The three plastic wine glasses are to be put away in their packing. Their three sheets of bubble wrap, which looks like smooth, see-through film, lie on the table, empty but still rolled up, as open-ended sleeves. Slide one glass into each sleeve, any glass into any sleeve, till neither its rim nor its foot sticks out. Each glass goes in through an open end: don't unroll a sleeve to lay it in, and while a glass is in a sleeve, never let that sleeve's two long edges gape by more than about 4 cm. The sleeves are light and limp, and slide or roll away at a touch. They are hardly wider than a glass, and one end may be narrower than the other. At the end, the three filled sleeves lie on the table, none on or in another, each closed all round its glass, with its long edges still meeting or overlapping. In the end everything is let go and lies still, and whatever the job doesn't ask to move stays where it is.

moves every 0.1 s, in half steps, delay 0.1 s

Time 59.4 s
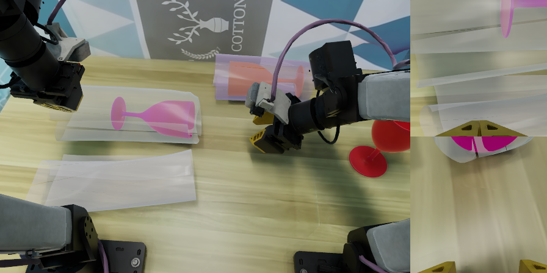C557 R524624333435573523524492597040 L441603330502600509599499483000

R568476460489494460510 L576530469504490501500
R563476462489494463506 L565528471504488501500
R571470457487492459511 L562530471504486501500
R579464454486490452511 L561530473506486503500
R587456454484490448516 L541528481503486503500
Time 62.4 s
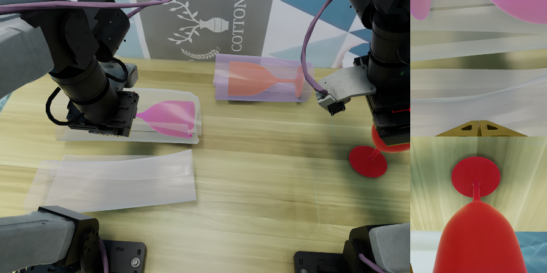C557 R573599323534594500501499600094 L460609322501599513599501488000

R501494490
R501496496
hold
hold
hold
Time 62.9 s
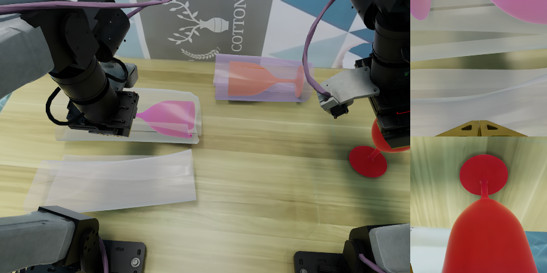C557 R573598321534594499501501600094 L460609322501599513599501488000

hold
L497518503
L494536506
L489562509
L483574517
L486568526506500497500
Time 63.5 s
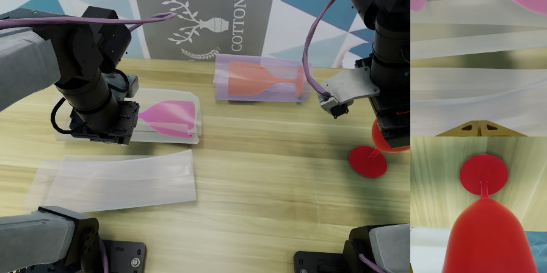C557 R573598321534594499501501600094 L458617320499600509599502488000

L492558534508502494500
L502536544511504494500
L507522547511504494500
L510508547510504496500
L510502544507502496500
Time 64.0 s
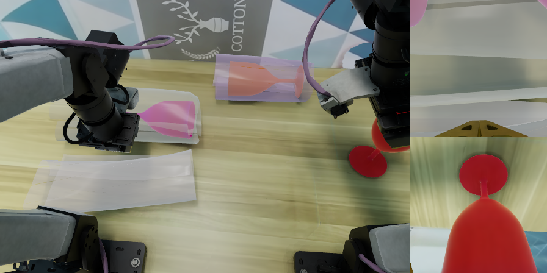C557 R573598321534594499501500600094 L456626325499600510599502488000

L507494541507502496500
L509488545510502496500
L509484542510502496500
L507486538507500496500
L507488532507500496500
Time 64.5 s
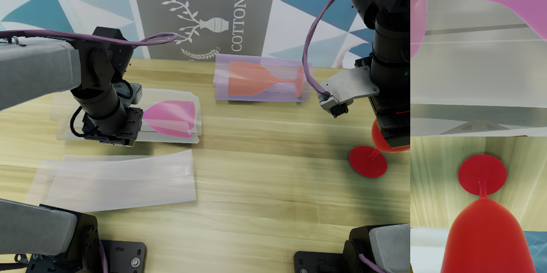C557 R573598322534594500501500600094 L457627329499600510599502488000

L506488528507500496500
L506488514507502496500
L504486504507502496500
L503480492507500496500
L501476479507500496500
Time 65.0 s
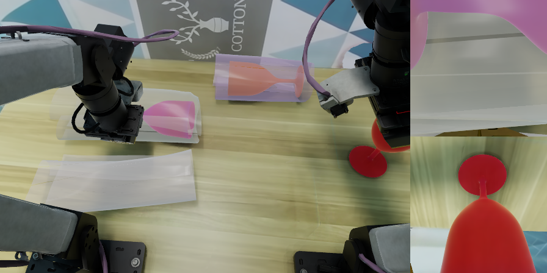C557 R573598322534594500501500600094 L457627330499599511599502488000

L498460470506500497500
L498452465
L498436467
L500420477
L501432490
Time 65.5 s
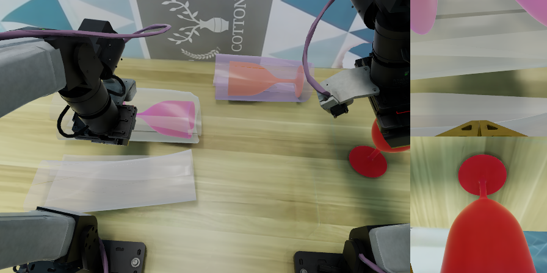C557 R573598322534594500501500600094 L456618324500599512599502488000

L503456494
L503482492
L504490493
L506488500
L506488503
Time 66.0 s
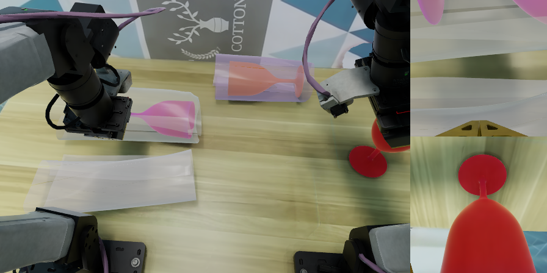C557 R573598322534594500501500600094 L456614324500599512599502488000

L504488504
L504488507
L503492506
L503496503
hold
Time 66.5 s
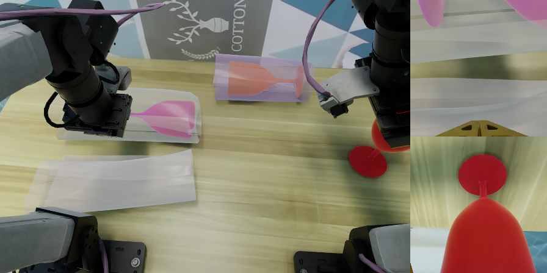C557 R573598322534594500501500600094 L456612324500599514599501488000

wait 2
R511506506501498496500 L504496493501498493500
R524512510503496492500 L508490486501496487500
R537516511504496487500 L514484477500492480500
R547516513504496482500 L518482467498490476500
R550514513506496480500 L518482462497486472500
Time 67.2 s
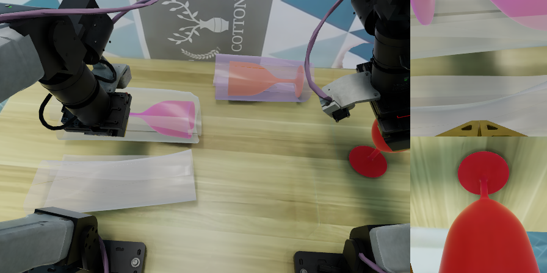C557 R576602322537593499501501600094 L458609322508598516599493490000

R552512512504496479500 L521482459498486470500
R547510510504496482500 L522482457497484469500
R540506508503498483500 L524486453493484468500
R530502507503498486500 L525490452491484466500
R523500506501498490500 L525492452491486466500
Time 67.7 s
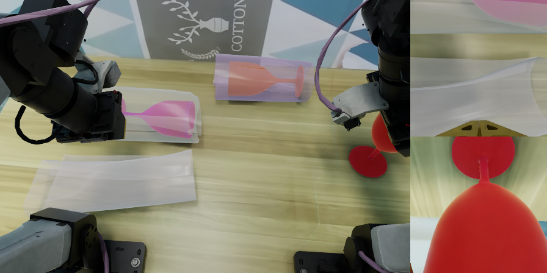C557 R583605322544590499501500600094 L462602316525594522597475498000

R517498503501498493500 L527494453490486468500
R511496500 L525492457491488469500
R508496500 L524496462491488472500
R508494500 L521498465490490473500
R508494500500498494478 L514504474491492480500
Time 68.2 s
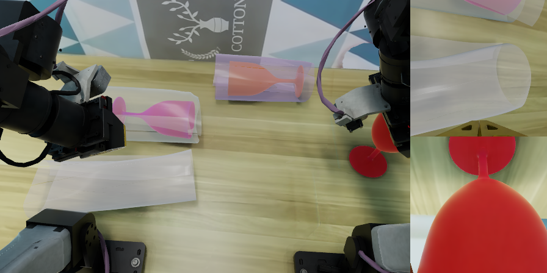C557 R584606322545589500501500600094 L466597309540588526591458504000

R507494501500498494478 L510508484490496487500
R507494501500498494487 L507514493490498493500
R507494501501498496493 L504516496493498496500
R507494501500498497493 L503516497493498496500
R504496501501500499493 L503516497493500499500
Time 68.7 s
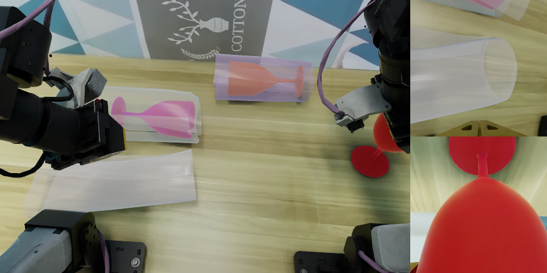C557 R584605322546589500500500600080 L467597307544586525588453507000

R503486500500500503490 L500510500
R501472501501500507490 L500506503
R486466500500500520490 L500504503
R466462500502498530490
R445474496499496541490
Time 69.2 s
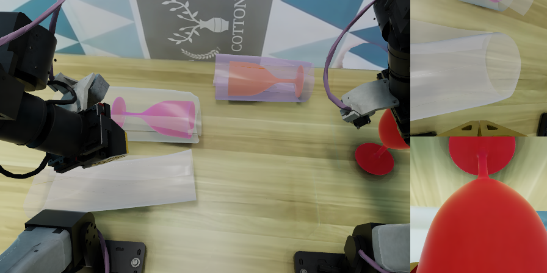C557 R585601323543590501500499600079 L467598306544587523588453508000

R432486489496496547490
R422494485495496554490
R414498485493496558490
R407500486496496561490
R402500488496496564490
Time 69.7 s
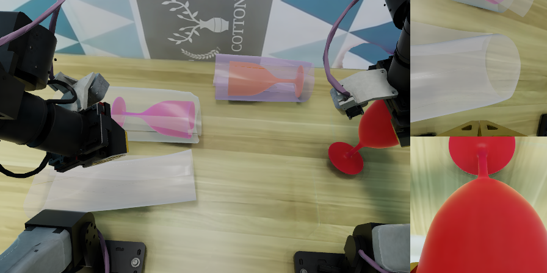C557 R574601321518598499497501600079 L467598307544587524588453508000

R398502489497496565490
R392504489497496568490
R391508488497496568490
R388514485495496568490
R388518485495496568490
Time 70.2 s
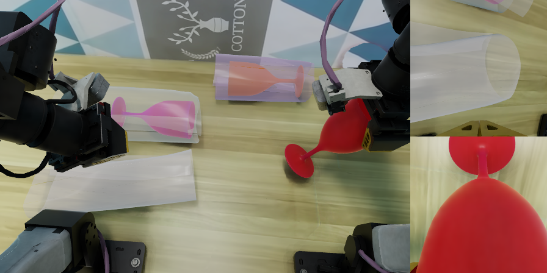C557 R559603318485599497495502600079 L467598307544587524588453508000

R388518491497496568490
R391518496500496565490
R397514499502498561490
R419504505503498548490
R429502506502500544490
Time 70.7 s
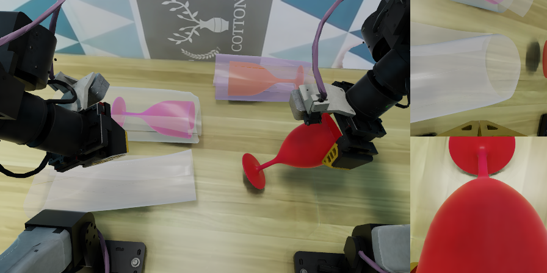C557 R544610315458590493491503600079 L467598307544587524588453507000

R438504506502502538490
R439508502500500537490
R448506502499500533490
R456502504497502528490
R459504504497504525490
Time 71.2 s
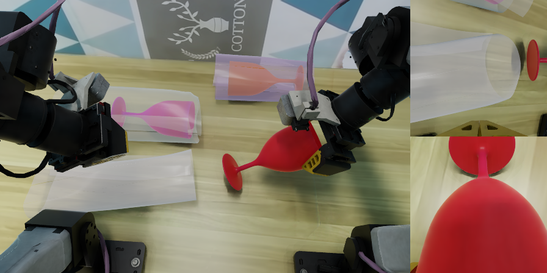C557 R538612316447585495489500599079 L467598307544587524588453507000

R462506502494502523490
R463508500493502521490
R467502502494504520490
R469502500493504518490
R467500499494504517490
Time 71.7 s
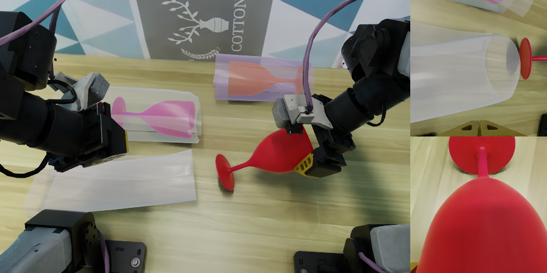C557 R535615316444582495489499599079 L467598307544587524588453507000

R472498497493504516490
R475496497492504514490
R480496497493504513490
R480494497493504513490
R482494496493504513490
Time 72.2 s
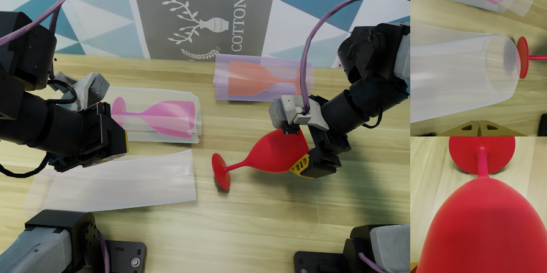C557 R534615316442582495489498599079 L467598307544587524588453507000

R482494496493504513490
R483494497494502511490
R486496497494502509490
R490496499497500506490
R496496499
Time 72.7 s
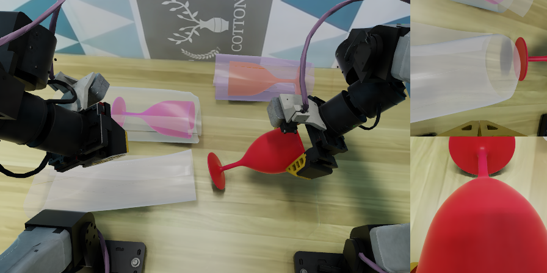C557 R532615316439579494490501600079 L467598307544587524588453507000

hold
hold
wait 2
R496502501500500503490
R490504501500502506490
R483506500501502507490
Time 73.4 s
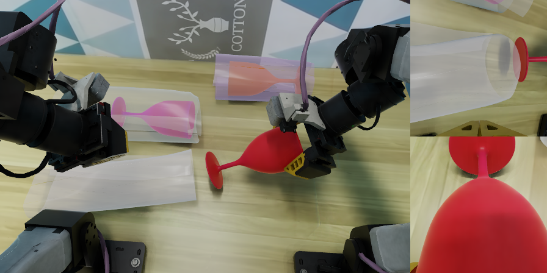C557 R531615316437578494490500600079 L467598307544587524588453507000

R479508499500502506490
R473504502500502506490
R472502506501504504490
R472500503503504503490
R472498500
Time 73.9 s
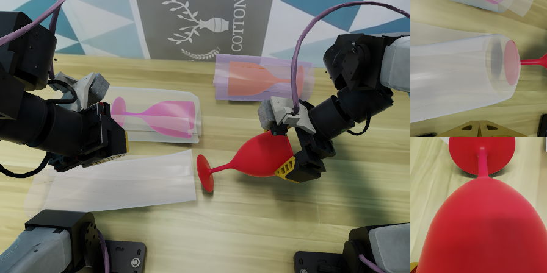C557 R526617314435576492490503599079 L467598307544587524588453507000

R473492499504506501490
R473488502504506501490
R473488502503506500490
R473488502
R475490503504504501490
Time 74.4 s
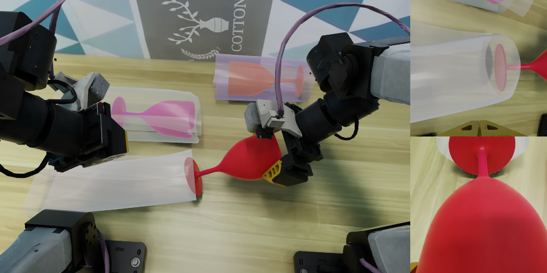C557 R521615312435576491490503599079 L467598307544587524588453507000

R479492504504504501490
R480496506506502500490
R487496507506502500490
R487498507506502500490
R489500506506502500490
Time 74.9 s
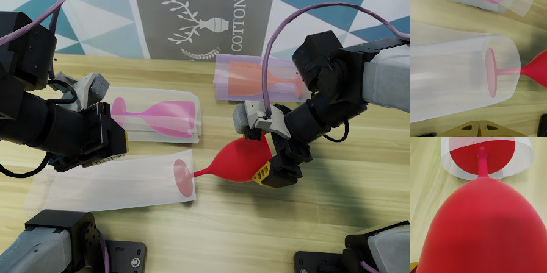C557 R517615312435575491490504599079 L467598307544587524588453507000

R484500504507500499490
R489498506508502500490
R494498509508502500490
R500498511508504500490
R500498511507502499490
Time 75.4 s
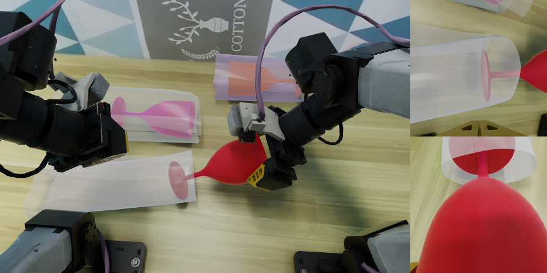C557 R515615311434575490490504599079 L467598307544587524588453507000

R500498511507502499490
R501498510507502499490
R501498510507502499490
R501498507507500499490
R501500504
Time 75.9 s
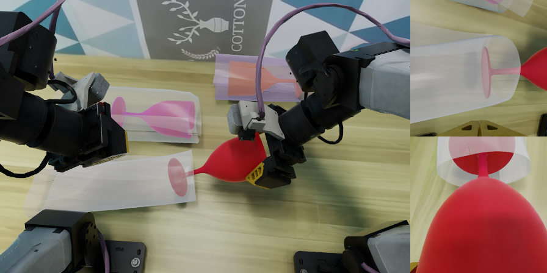C557 R515615312434575493491501600079 L467598307544587524588453507000

hold
hold
hold
hold
hold
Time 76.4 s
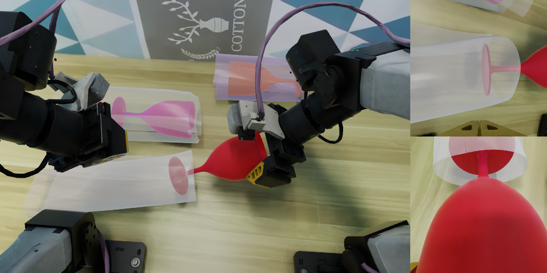C557 R515615312435576494491500600079 L467598307544587524588453507000

hold
R494502503500500508490 L470504504500500506500
R487502504501500516490 L441508509497500511500
R483508506500500523490 L418510512496502518500
R477508506502498530490 L417508507497512520500
R477506509502500530490 L429506503499518518500
R479506507502500527490 L429506497497520520500
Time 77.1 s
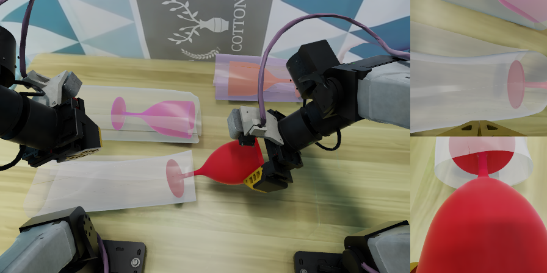C557 R513618311429570493491500600079 L452601311534591523591462516000

R477506509502500527490 L425506496497520520500
R479506507499500527490 L417506496496516521500
R479508507499500527490 L414506493494516523500
R479506507499500527490 L415506492494516523500
R479506507499500527490 L412506492493516521500
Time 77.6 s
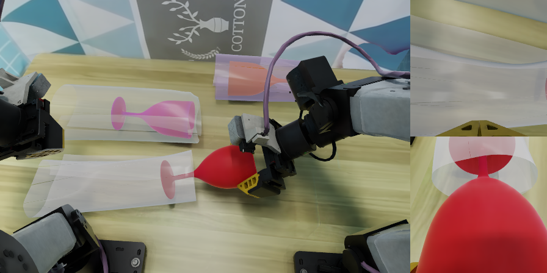C557 R511622311422562493490498599079 L435604311524596517595473515000

R477506509497502528490 L411506491494516523500
R477506509497502528490 L409508489492516523500
R479502510499502527490 L417510488493514521500
R479504510499500524490 L415514483490514521500
R477504509499500524490 L419516482490512521500
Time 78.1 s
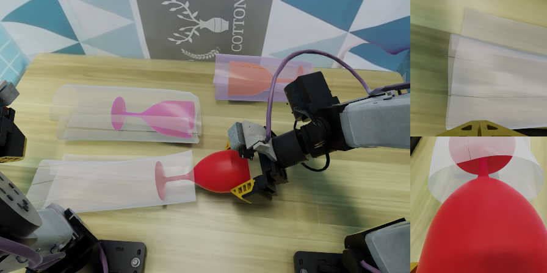C557 R508625311415553493491498600079 L418606308513599511598486513000

R480504506499500521490 L432514483492512517500
R484502504496500518490 L445518485493512516500
R487502501497500514490 L455518486493510513500
R487502499496498513490 L463520486492508511500
R490502496494498511490 L474520486492506509500
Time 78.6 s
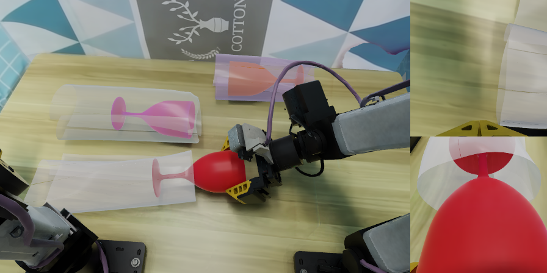C557 R506628311412547494492498600079 L407610305504600505599496510000

R490502496494498509490 L486524486493506504500
R493502496494498509490 L497526486494504503500
R494502494494498506490 L500528486494504500500
R496502493494498506490 L501526487494502500500
R497504492493498504490 L500522489
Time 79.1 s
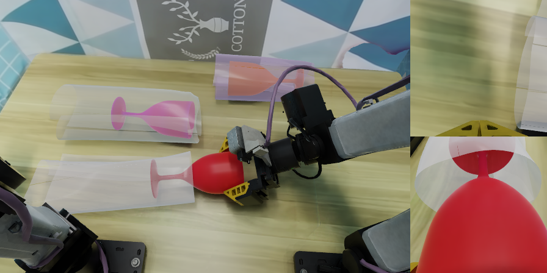C557 R505628311411545494492498600079 L404613303500600502600500508000

R496504490493498504490 L501524487494502500500
R496504490493498504490 L504520490
R497504492493498504490 L506514491
R497504494493500504490 L506510494
R497502494493500504490 L508510494
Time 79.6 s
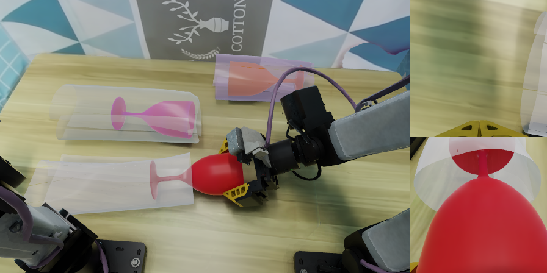C557 R505629311411544493492498600079 L403615302498600501600502508000

R499502496493500504490 L508510494
R499502496 L510510493
L508506494
L506504497
L504502499
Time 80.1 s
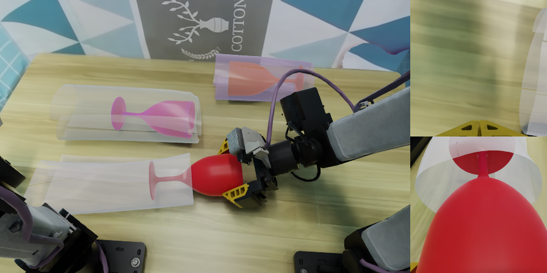C557 R505629310410542492491500600079 L404616302499600500600501508000

L504502499
hold
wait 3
R501502499499500499514 L503516497
R501502499499500499513 L503530497
R511502497499498496510 L500542497
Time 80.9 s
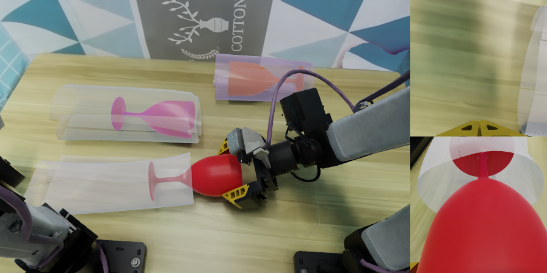C557 R505629309410542491491502600091 L405618301501600499600499508000

R518502496 L493544501
R527498498503496494500 L487544504504500507500
R533494504507496496500 L483544506504500507500
R537492508508494494500 L480544506506500508500
R538492507511492494500 L480544506506500508500
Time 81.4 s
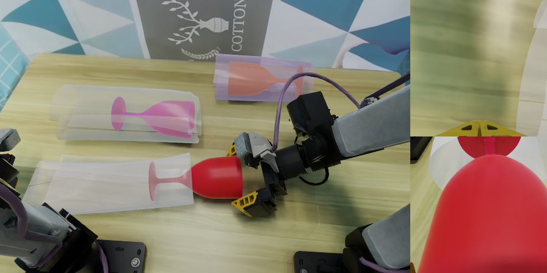C557 R510631308411545490492506600091 L407628300503600497600497507000

R538494507510492493500 L486536506506500508500
R537500505508492491500 L492526509506500508500
R531502508508494489500 L494512511506500508500
R526504511507496487500 L497504511504500507500
R518504513508498489491 L496498510504498507500
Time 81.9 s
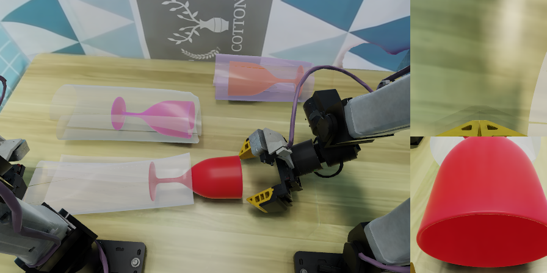C557 R516631309413549490491504600091 L407634299503600498600498507000

R513506515508500489491 L494496511504498507500
R507506516507500490481 L493494510504498507500
R504504516507500490486 L492494509504498507500
R501504516508498491479 L492494509504498507500
R501502516507500493486 L492494509504498507500
